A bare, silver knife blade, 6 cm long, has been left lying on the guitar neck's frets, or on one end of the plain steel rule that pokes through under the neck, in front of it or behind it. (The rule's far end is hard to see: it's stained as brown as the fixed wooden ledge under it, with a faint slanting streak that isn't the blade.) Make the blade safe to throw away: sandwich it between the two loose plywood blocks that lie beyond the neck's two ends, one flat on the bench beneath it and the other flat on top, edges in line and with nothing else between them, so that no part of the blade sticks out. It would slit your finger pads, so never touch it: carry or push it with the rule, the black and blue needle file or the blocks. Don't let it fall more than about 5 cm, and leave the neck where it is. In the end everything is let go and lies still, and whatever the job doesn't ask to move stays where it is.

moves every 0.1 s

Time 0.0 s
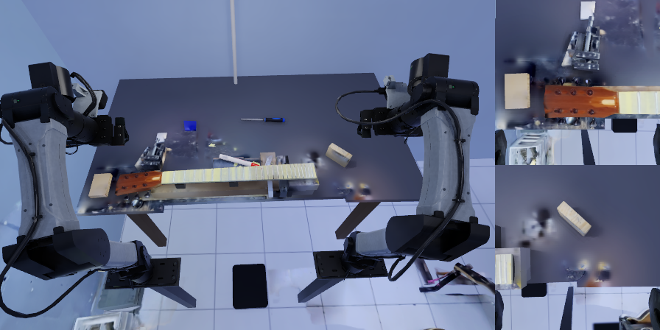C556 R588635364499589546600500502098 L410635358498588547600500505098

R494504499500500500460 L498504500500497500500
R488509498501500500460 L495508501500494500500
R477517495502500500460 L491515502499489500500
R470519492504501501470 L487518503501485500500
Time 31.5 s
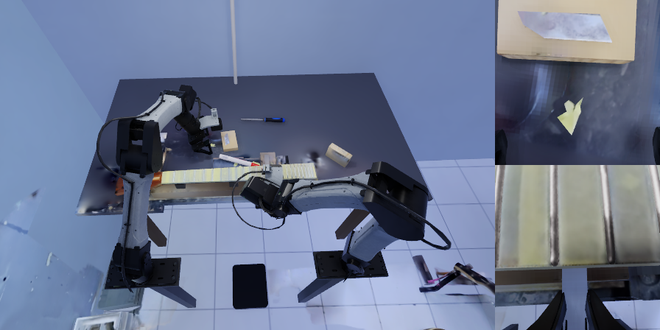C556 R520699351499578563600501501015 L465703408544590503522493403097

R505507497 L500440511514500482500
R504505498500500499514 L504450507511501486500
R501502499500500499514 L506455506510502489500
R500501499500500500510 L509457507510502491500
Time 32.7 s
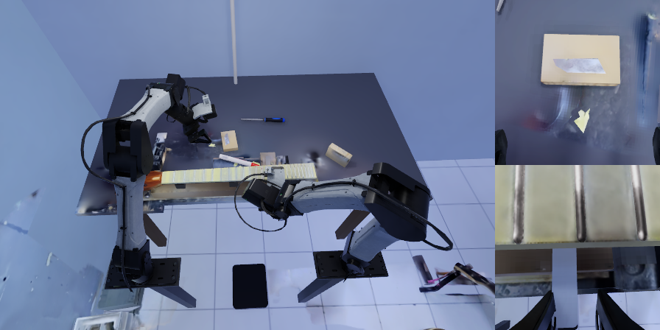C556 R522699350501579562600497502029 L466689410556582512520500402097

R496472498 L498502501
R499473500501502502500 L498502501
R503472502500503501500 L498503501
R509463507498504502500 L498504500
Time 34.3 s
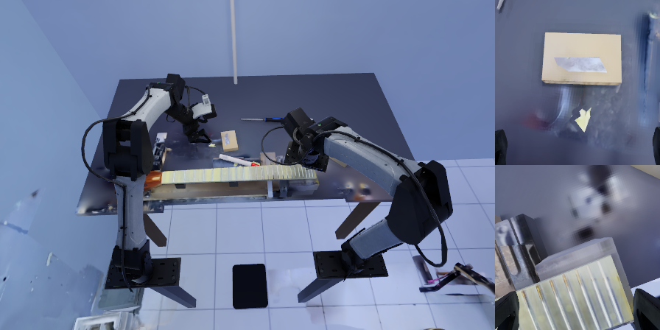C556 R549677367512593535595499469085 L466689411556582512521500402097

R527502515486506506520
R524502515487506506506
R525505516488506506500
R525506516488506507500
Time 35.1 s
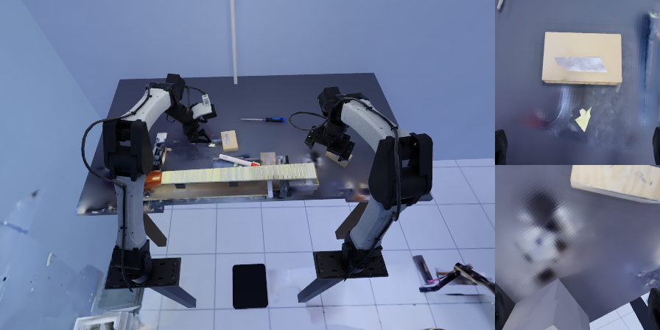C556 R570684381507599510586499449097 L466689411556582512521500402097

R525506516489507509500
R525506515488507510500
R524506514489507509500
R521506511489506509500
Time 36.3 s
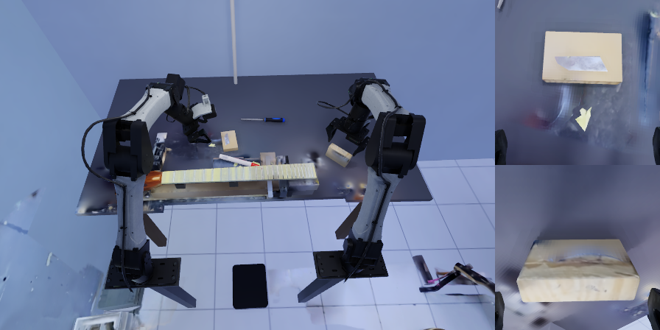C556 R588692393493599491575500434097 L466689411556582512521500402097

R504500500496502504500
R503500499496502504500
R501498497496501504500
R499497497497500503500
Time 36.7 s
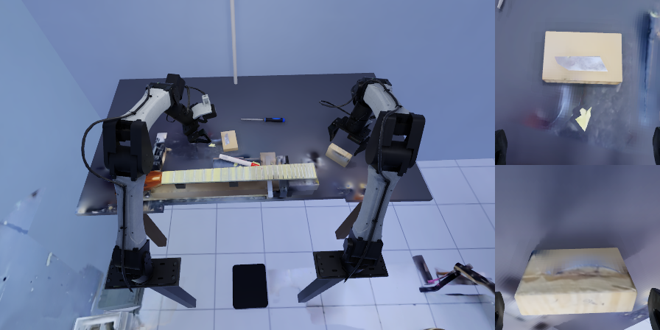C556 R590693394491599490574500432097 L466689411556582512521500402098

R497496496497500503500
R497496496497500503500
R497496496497500503500
R497497496497500503500
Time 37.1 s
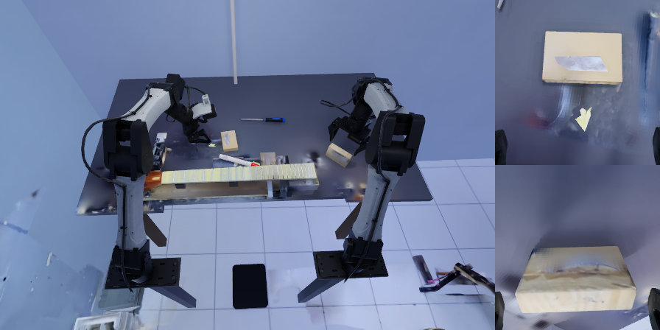C556 R590693394490599489574500432097 L466689411556582512521500402098

R498498496498500502500
R499499496
R500499498
hold
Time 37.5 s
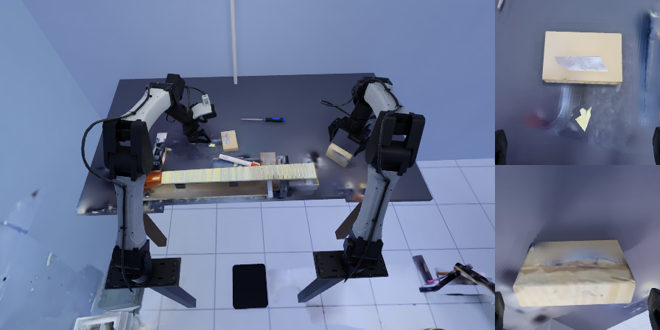C556 R589693392489599487574500432097 L466689411556582512521500402098

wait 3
R500501501
R500502501
R499505501
R499509501
R498513501500499500500
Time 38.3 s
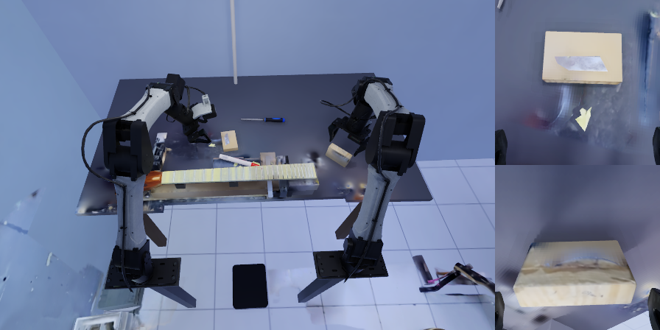C556 R589693393489599488574500432097 L466689411556582512521500402098

R498517500
R498516499
R498516499
R498516499
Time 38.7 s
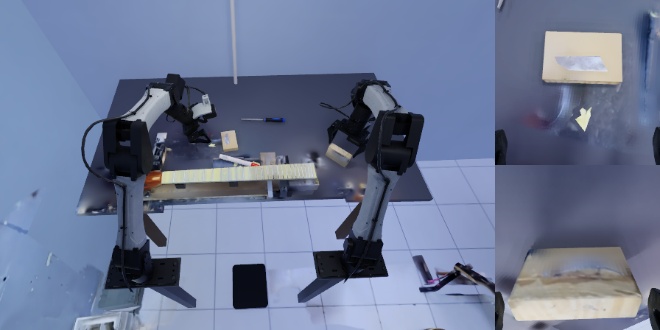C556 R589696393489599488574500433097 L466689411556582512521500402098

R498516500
R498515499
R498514500
R498513499
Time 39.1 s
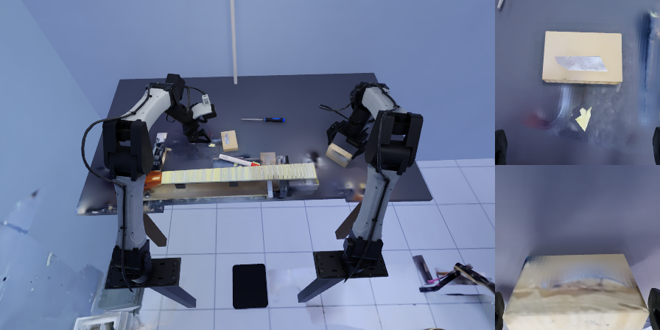C556 R589698393489599488574500433097 L466689411556582512521500402098

R498511499
R498510498
R498509498
R498508497
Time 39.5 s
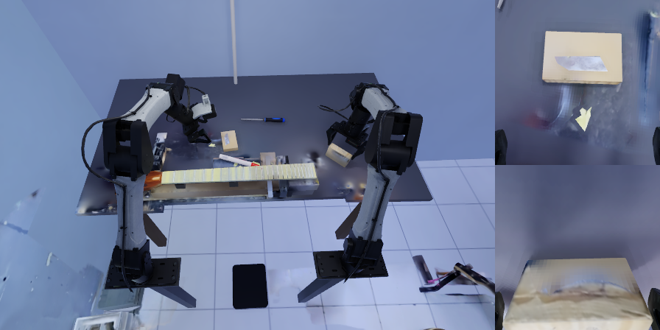C556 R589699393489599488574500433097 L466689411556582512521500402098

R498508497
R498508497
R498506498
R498503500
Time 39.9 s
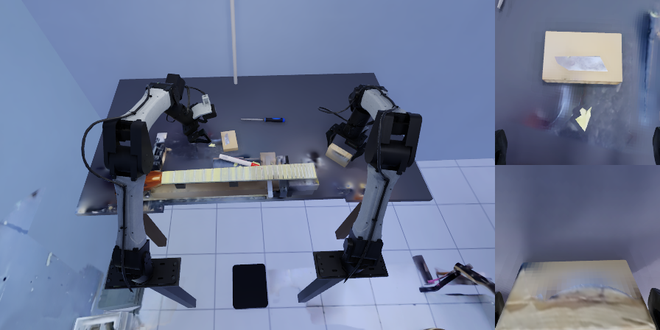C556 R589700392489599487574500433097 L466689411556582512521500402098

hold
hold
hold
hold
R500500499500500500476
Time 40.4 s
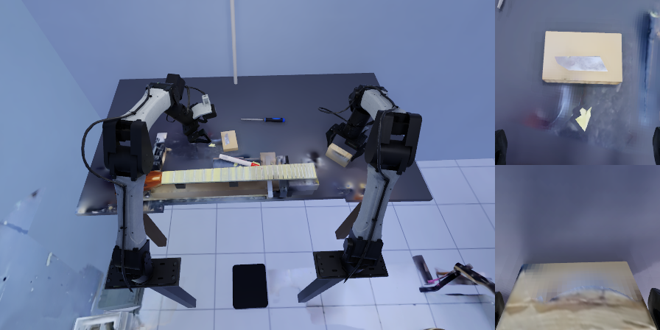C556 R589701393489599487574500433097 L466689411556582512521500402098

R500500499500500500476
R500500499500500500487
R500500499500500500488
R500500499500500500487
R500495499
R500490499
R495482500502497499490
R491475501503494497490
R483473503507488495490
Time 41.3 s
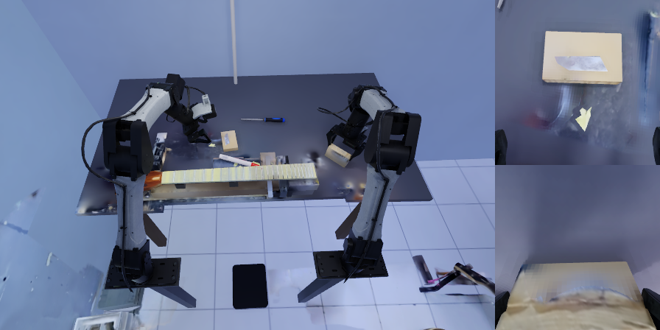C556 R588700392489598486576499434087 L466689411556582512521500402098

R476470506511482493490
R474470509515479492490
R475473512517478491490
R477478514519478491490
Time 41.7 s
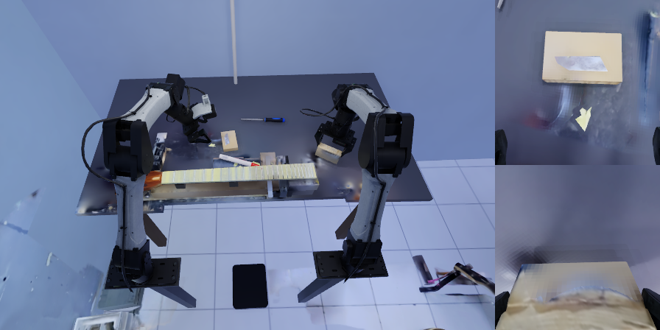C556 R577697393496600493588500452087 L466689411556582512521500402098

R477482516519478492490
R476481518521478493490
R476479521522478494490
R475477522523478495490
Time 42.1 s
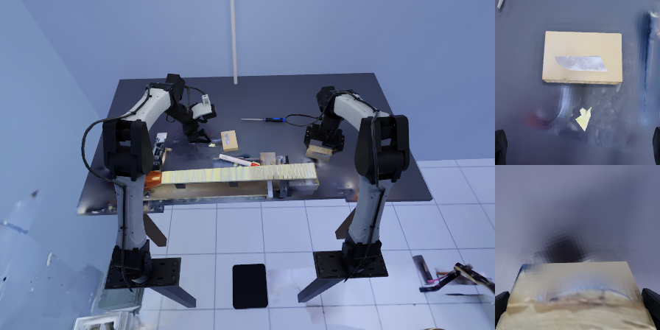C556 R568697393501600505597501474087 L466689411556582512521500402098

R474476523524477496490
R473476523524477497490
R472476523524477498490
R471475525525477499490
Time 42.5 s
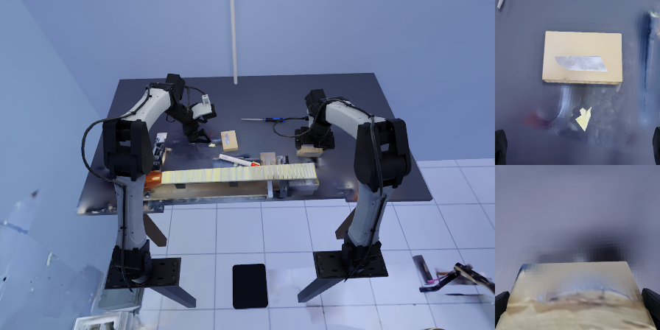C556 R559697395499598519600501498087 L466689411556582512521500402098

R470474525525477500490
R469473526526477502490
R467472526526477504490
R464470526526477506490
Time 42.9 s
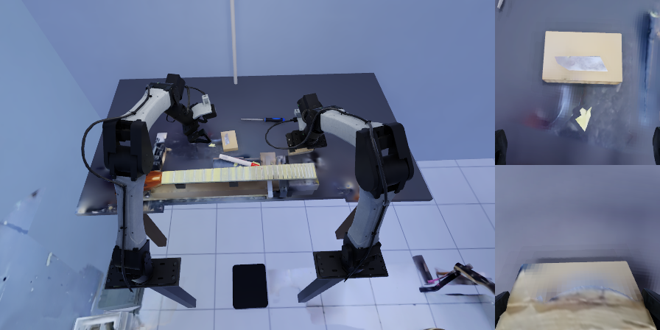C556 R551697397493595532598500521087 L466689411556582512521500402098

R462469526525477507490
R459468526525476509490
R458467525525475510490
R458467524525475512490
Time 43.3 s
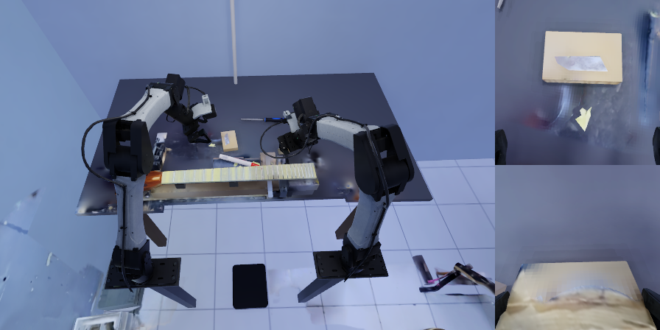C556 R542697400480589541591501542087 L466689411556582512521500402098

R457466523524475513490
R456465523524475514490
R454465523524474515490
R454469521523474516490
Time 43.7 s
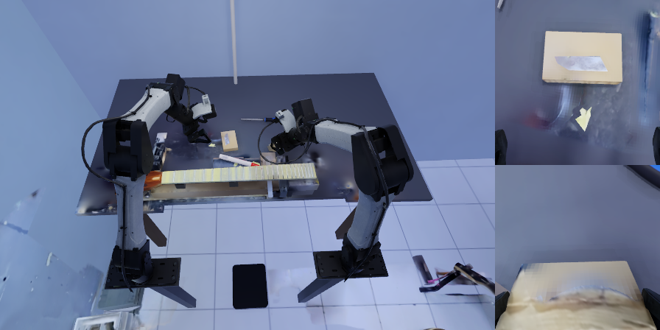C556 R532694403461580547579502562087 L466689411556582512521500402098

R454474518521474516490
R454481516518474516490
R454483514517473516490
R454480514517473517490
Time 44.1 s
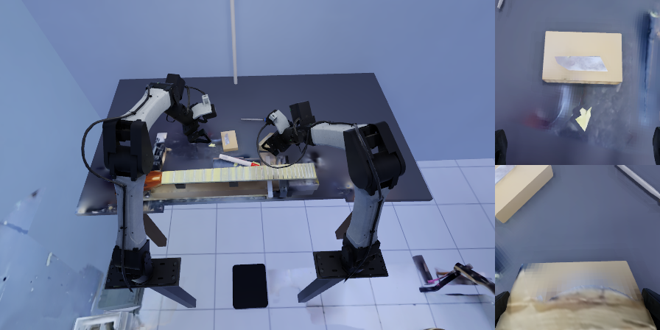C556 R522697405443570542563504578087 L466689411556582512521500402098

R453474516518473519490
R452469517518473520490
R452468516518472521490
R452468514517472521490
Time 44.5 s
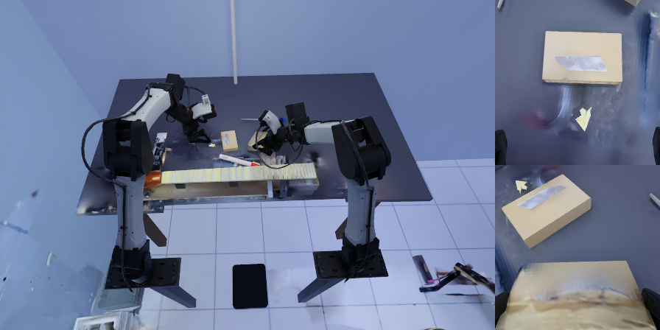C556 R511698408425558532543506590087 L466689411556582512521500402098

R453468512515472522490
R454470510513472522490
R456471507512472522490
R459474505511473521490
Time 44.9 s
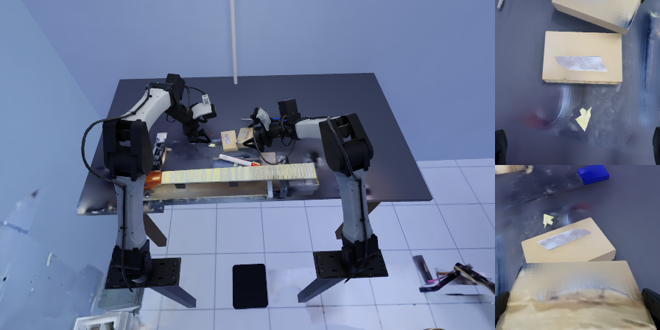C556 R500697412411543515520506598087 L466689411556582512521500402098

R463475502509475520490
R470476500508479517490
R475478498506482515490
R479479498505484513490
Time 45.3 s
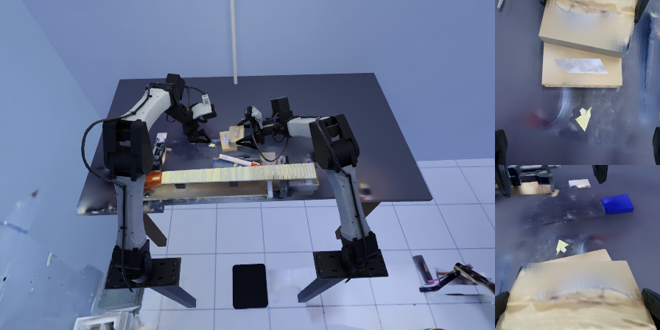C556 R493697413405532502504504600087 L466689411556582512521500402098

R482480499504486511490
R484482499504487510490
R486483498503488509490
R486484498503489509490
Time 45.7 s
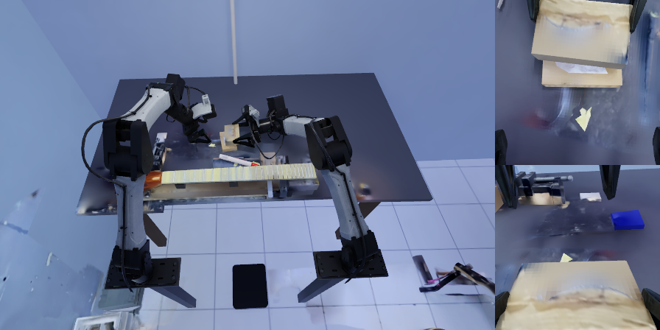C556 R488696414403524493493503600087 L466689411556582512521500402098

R486485497502489509490
R489485497502491508490
R492485497503493506490
R494484498503494505490
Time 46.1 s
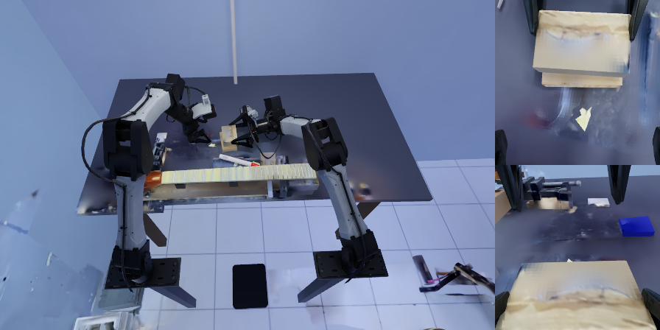C556 R486696413403521488488503599087 L466689411556582512521500402098

R495483499503495505490
R495483500504496505490
R496485499503496504490
R496487500503497504490
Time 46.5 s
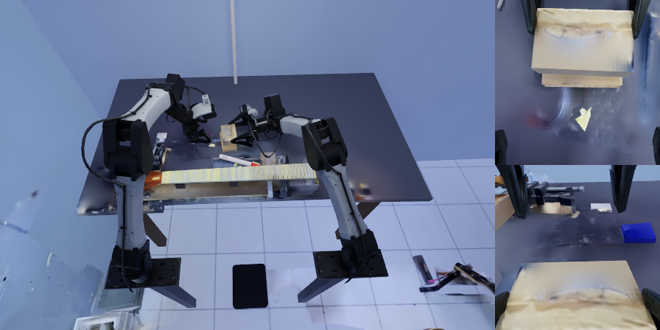C556 R486694413403519486486502599087 L466689411556582512521500402098

R497490500503498503490
R498496499
hold
hold
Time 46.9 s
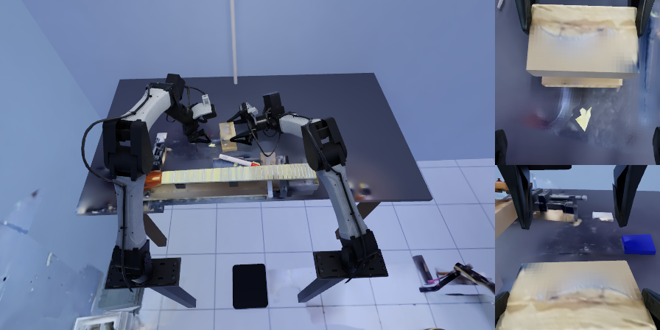C556 R485692413403517484484499599087 L466689411556582512521500402098

hold
hold
hold
hold
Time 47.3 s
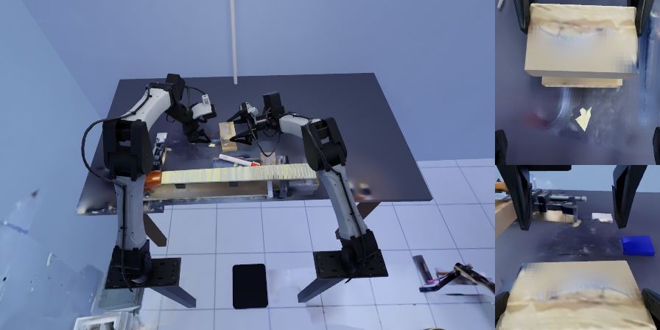C556 R485692413403517484484499599087 L466689411556582512521500402098

R500504500
R499507499499500499490
R498511499
R497515499499499499490
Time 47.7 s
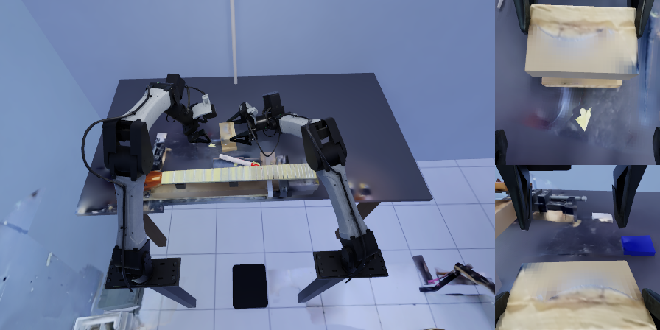C556 R484693413403517484484499599087 L466689411556582512521500402098

R497515499
R498513500
R499507500
R499503501
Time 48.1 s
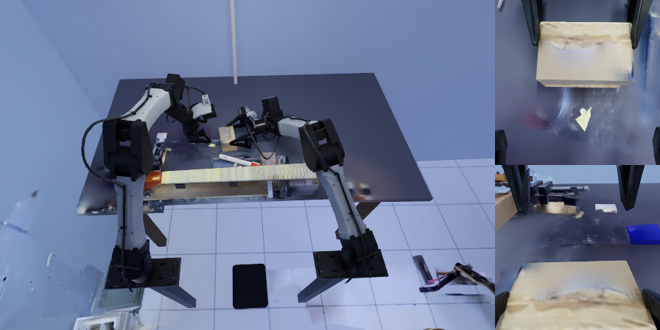C556 R484697412403518483483502599087 L466689411556582512521500402098

R499502502
R499505502
R499507501
R499506502
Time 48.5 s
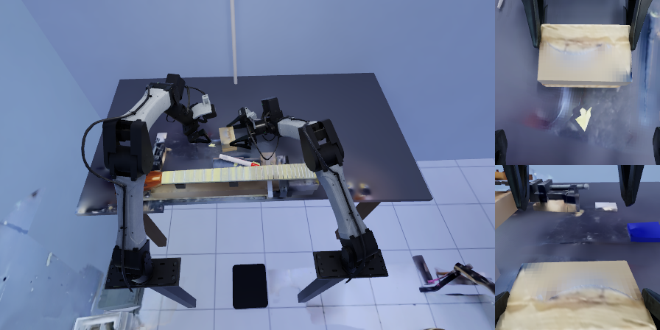C556 R484698412403518483483502599087 L466689411556582512521500402098

R499505502
R499503502
R499503501
R499503502
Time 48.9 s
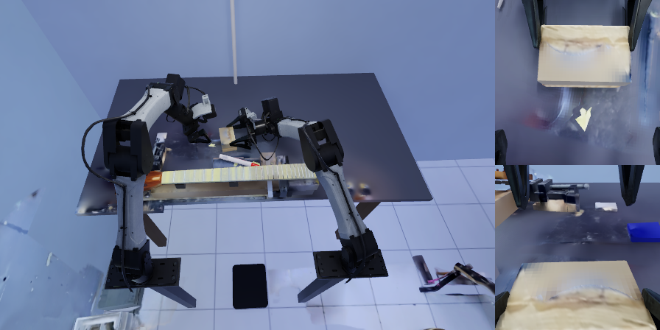C556 R484698412403517483483501599087 L466689411556582512521500402098

R499503502
R499503501
R500503500
R500503500
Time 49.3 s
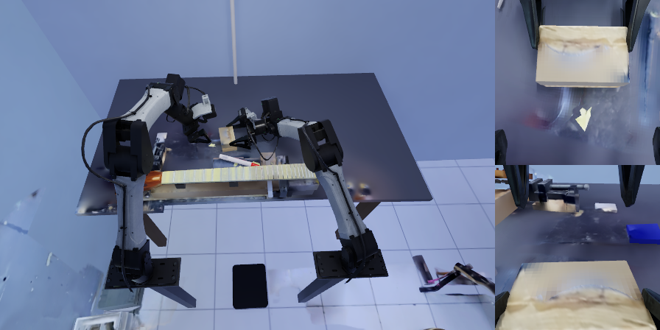C556 R484698413403517483483500598087 L466689411556582512521500402098

R500503500
R500503500
R500503500
R500503500
R500503500
R500503500
R500503500
R500503500
R500502500499500500514
R500502500500500500512
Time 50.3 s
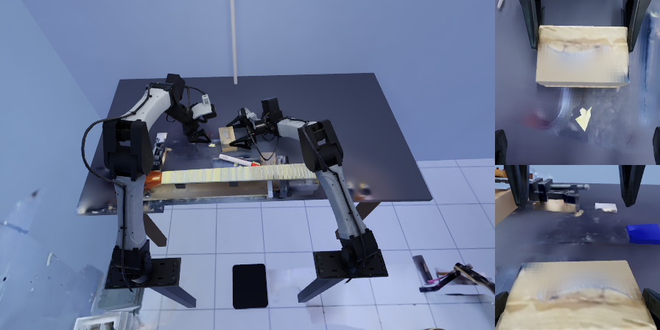C556 R484699413403517483482500598092 L466689411556582512521500402098

R500502500500500500510
R500498501
R500494502
R500493502
R501492502
R502491502
R504488502
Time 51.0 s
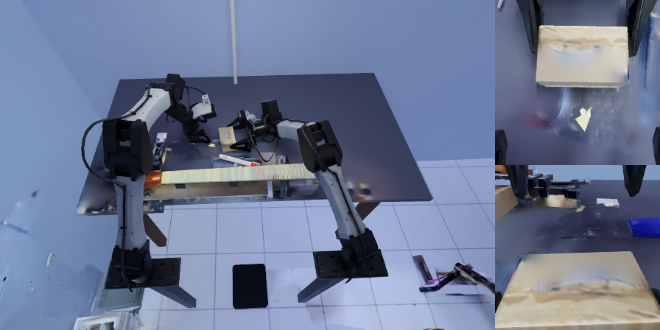C556 R484701412403518482482500598097 L466689411556582512521500402098

R505485502
R507480502
R509475502
R513466503501500500500
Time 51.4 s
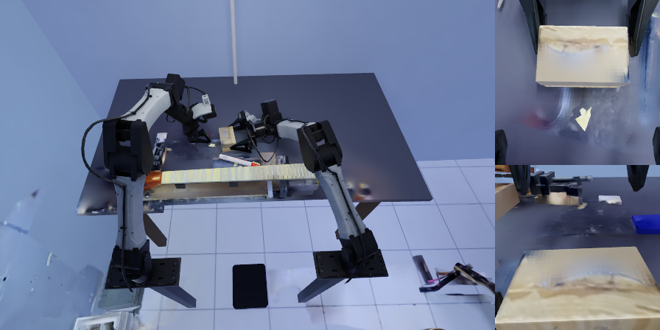C556 R484701411403519482482502598097 L466689411556582512521500402098

R518456505502501500500
R529445507503505498500
R538437508504508496500
R546436507504510493500
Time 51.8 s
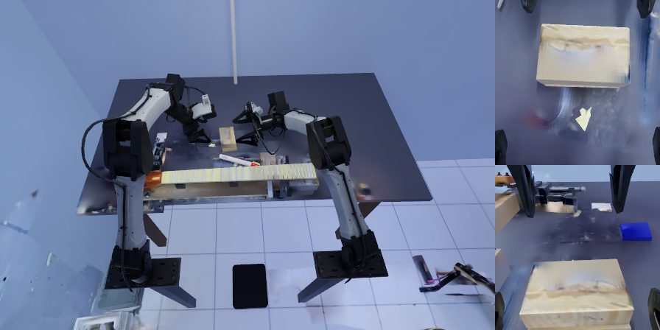C556 R492690414403522487487501599097 L466689411556582512521500402098

R551443505503512491500
R543461501500510491500
R534476497498508492500
R519489495497505494500
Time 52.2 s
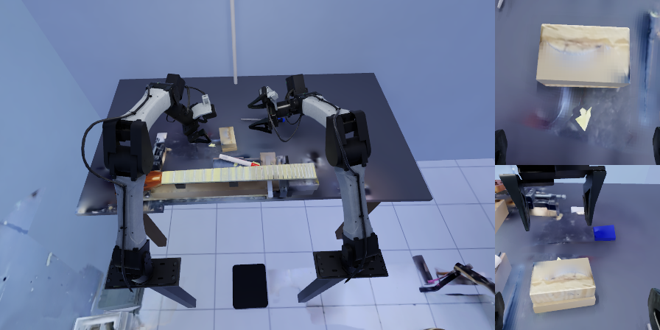C556 R504677417404529498497497600097 L466689411556582512521500402098

R511495494497503496500
R506493493498501498500
R504489494
R504488495
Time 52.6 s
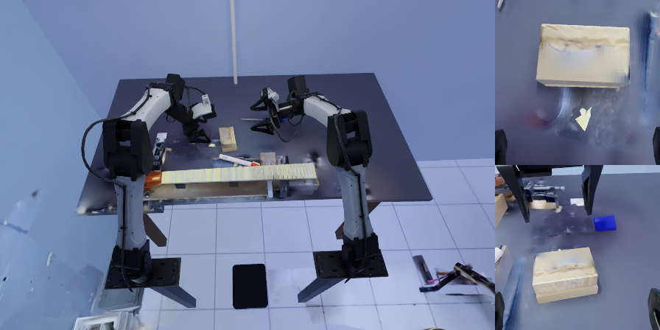C556 R506679417405531499499500600097 L466689411556582512521500402098

R504487495
R503487496
R501490497
R500495499
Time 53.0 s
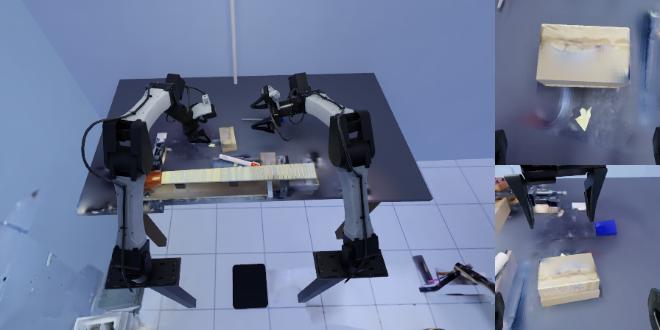C556 R506675415405531499498499600097 L466689411556582512521500402098

hold
R500503499
R500503500
R500503500
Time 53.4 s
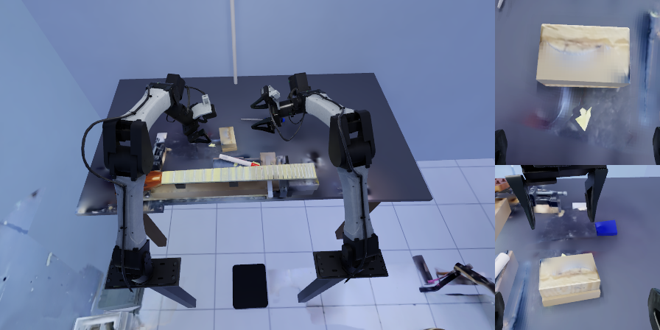C556 R506675415405531499498499600097 L466689411556582512521500402098

hold
hold
hold
hold
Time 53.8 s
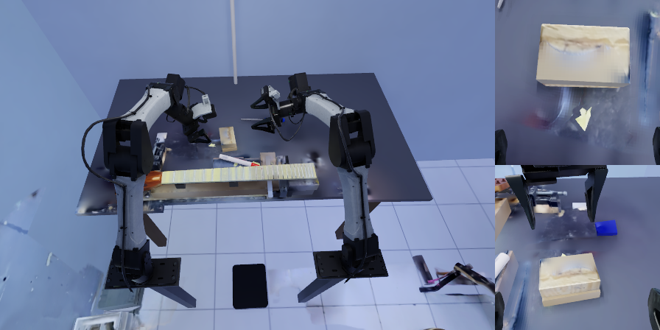C556 R506675415405531499498499600097 L466689411556582512521500402098

hold
hold
hold
hold
